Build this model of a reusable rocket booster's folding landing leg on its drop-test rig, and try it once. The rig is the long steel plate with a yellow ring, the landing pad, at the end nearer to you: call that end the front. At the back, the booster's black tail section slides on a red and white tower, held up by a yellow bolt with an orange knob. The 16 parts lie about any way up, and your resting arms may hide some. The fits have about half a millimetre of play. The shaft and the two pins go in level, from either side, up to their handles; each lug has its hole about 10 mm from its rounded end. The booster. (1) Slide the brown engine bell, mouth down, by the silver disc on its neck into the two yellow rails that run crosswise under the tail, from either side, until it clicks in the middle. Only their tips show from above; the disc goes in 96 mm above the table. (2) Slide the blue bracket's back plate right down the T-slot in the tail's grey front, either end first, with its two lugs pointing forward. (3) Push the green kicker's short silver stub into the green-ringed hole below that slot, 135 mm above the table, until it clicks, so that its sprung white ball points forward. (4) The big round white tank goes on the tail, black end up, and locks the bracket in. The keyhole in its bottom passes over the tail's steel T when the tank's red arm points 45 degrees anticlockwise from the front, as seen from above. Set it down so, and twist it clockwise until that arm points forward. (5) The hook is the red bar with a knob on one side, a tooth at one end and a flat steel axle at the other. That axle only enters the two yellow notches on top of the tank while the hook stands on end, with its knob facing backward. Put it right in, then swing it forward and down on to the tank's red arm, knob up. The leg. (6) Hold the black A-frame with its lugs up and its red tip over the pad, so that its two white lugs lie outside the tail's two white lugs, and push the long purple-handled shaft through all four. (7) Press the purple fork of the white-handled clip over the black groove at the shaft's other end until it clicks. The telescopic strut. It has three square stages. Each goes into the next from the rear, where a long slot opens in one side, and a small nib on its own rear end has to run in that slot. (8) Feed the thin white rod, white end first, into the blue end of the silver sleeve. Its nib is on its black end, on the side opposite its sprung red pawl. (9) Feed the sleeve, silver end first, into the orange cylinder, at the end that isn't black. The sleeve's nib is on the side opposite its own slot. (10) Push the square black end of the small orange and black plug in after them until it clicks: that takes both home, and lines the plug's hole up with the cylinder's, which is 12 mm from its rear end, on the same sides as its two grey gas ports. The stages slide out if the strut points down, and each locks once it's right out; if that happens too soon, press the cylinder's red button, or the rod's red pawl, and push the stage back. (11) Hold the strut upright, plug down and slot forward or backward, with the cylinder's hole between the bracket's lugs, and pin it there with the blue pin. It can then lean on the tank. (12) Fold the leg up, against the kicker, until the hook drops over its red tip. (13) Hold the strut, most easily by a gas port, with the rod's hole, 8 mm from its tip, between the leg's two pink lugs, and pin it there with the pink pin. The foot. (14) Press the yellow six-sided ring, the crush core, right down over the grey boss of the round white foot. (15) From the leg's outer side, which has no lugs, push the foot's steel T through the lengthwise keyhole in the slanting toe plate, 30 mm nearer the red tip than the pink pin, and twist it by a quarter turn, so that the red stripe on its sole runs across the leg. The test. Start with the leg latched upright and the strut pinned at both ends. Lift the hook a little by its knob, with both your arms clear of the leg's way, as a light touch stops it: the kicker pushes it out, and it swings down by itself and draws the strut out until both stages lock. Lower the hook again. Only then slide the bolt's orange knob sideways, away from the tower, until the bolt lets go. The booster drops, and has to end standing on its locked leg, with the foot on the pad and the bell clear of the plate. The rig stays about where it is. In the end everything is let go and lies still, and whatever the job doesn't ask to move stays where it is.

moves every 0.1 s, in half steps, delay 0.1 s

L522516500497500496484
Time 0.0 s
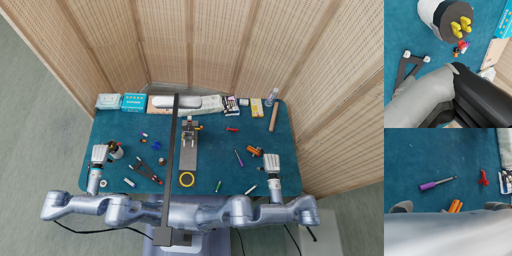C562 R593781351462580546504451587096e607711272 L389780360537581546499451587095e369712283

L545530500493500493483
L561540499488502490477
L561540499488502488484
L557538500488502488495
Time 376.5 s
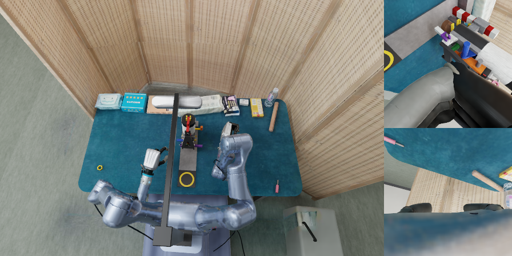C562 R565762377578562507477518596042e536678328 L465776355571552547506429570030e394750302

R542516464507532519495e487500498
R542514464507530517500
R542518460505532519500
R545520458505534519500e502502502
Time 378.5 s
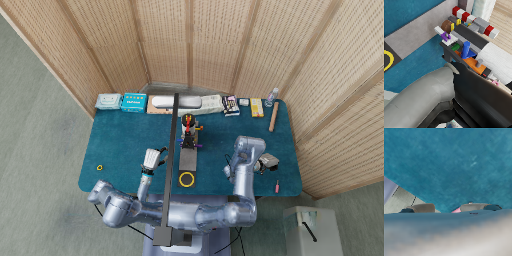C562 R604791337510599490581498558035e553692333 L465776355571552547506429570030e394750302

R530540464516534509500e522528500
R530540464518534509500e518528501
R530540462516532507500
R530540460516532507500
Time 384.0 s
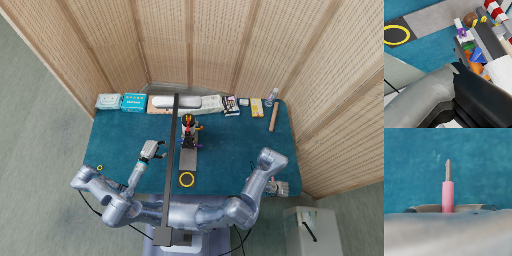C562 R618814325486583554598518497014e578705325 L463776360582556512510465593030e384726313

R469472544507480505490 L505492507481502493500
R462470547505476505490 L503496508478500492500
R459470554507476505490 L503492508478500492500
R458470552505478505490 L503494508478498492500
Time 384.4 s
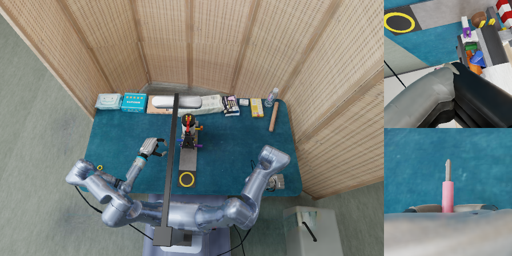C562 R610809334473579554596523514014e577698325 L463776362585553504508480598030e383716316

R454470551503476506490 L506494509480498491500
R452470553503476508490 L505494507478498492500
R473482533501486504490e480474503 L505496505487498496500
R473480533501488504490e476472504 L507494505489498494500
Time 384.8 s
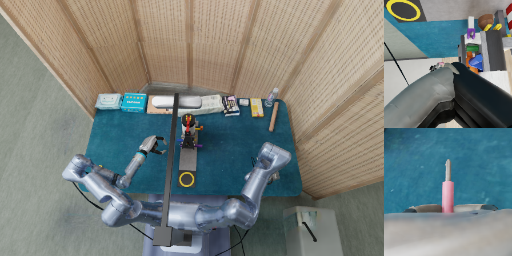C562 R600804344460577550591528530014e574690325 L463775364587549498505495600030e384708318

R462474539499482504490 L505498507482494491500
R452468551501478506490 L502498510480494491500
R473480531501488504490 L507496505489498494500
R471480530499488504490 L505498505489496494500
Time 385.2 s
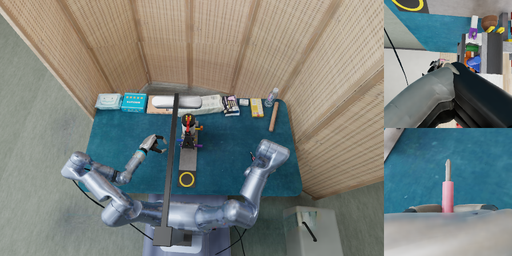C562 R593800350453576544587531539014e570684325 L463775365590543497500507600030e384703319

R460474539497482505490 L504498510484492491500
R450466553499478506490 L504496511482490491500
R473478533501488504490 L507496507491496494500
R473480529499490504490 L509496505491496494500
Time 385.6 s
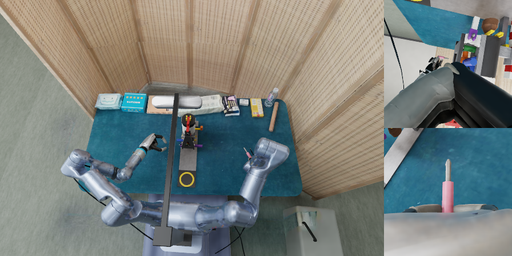C562 R585796357445575535580535549014e567677323 L463776367592538498495518598030e386700320

R460474536497482507490 L503500508484490491500
R448464552497478509490 L506496509482488491500
R473478531499488504490e475478494 L507496507491494494500
R469478530499490504490 L511494504493496493496
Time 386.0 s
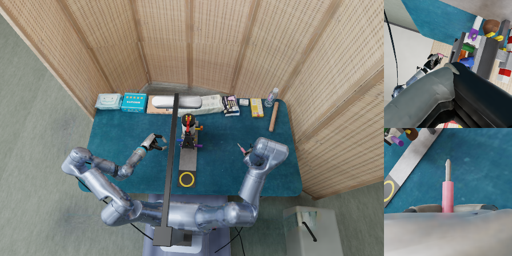C562 R577792363438574526572541557014e563671321 L463776369594533501489528595030e387697321

R459474530493482505490 L507498507484488491500
R445464546495478507490 L508496509484488489500
R448462542495478507490 L514492508486488488500
R446464538494478509490 L509496506484484489500
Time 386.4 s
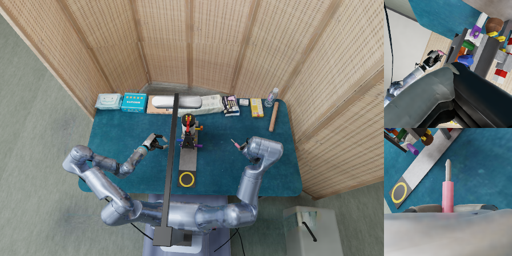C562 R566786370431572511560547564014e556667320 L464776370596526507482541589030e389695322

R449466535493480507490 L513494506486486490500
R447464534493478507490 L513494504486486488500
R442464530493476507490 L515494505485486486500
R452466527493478507490 L513496504486486490500
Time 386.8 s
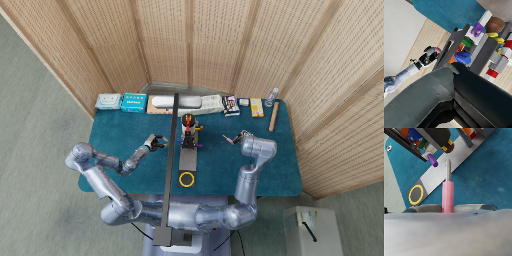C562 R556780375427568498548554569014e550665320 L465776371597520515477551582030e392693324

R451466521493478505490 L515494505488484490500
R447464522491474506490 L515492505487482486500
R451468519493478505490 L514494502488486488500
R452466515495478505490 L514494502488486488500
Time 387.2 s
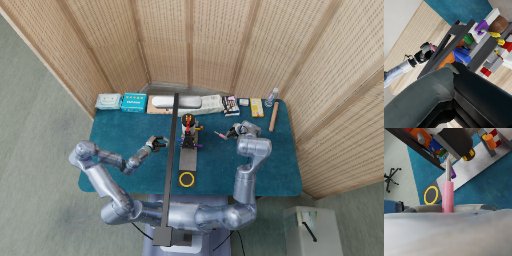C562 R545774379426564481533560573014e547665320 L467775372596514526471562573030e394692326

R444464508493472505490 L516494501485482486500
R453468510494478503490 L514496502490486490500
R454468502494478501490 L516494501490484490500
R446464495494470501490 L516496499485478486500
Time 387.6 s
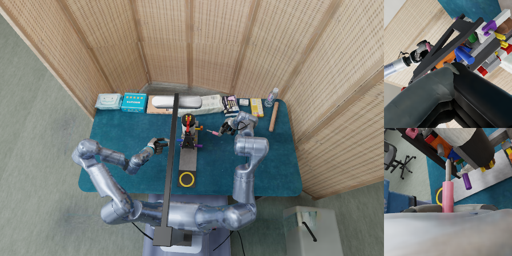C562 R535767380429560463518565573014e544666321 L469775372592509539467572561030e397691328

R457470499496478501490 L518494499492486489500
R457474489497478494490 L516494499490484488500
R451472476496470489490 L514496498485476484500
R438476482498476490490 L522494498485476482500
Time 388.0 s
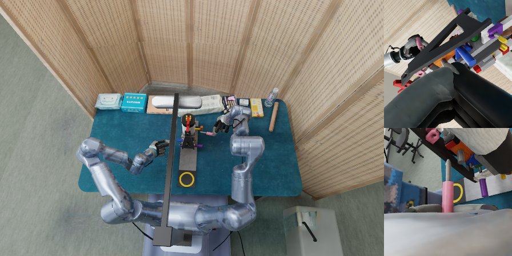C562 R526762378438560450507568573014e541666321 L471775372587505550466580550030e399692330

R444488492499486492490 L520494499487478484500
R461494497499492494490 L514494502492484489500
R484494503e475502496 L514496500490482488500
R499496504e485500497 L516496501487476484500
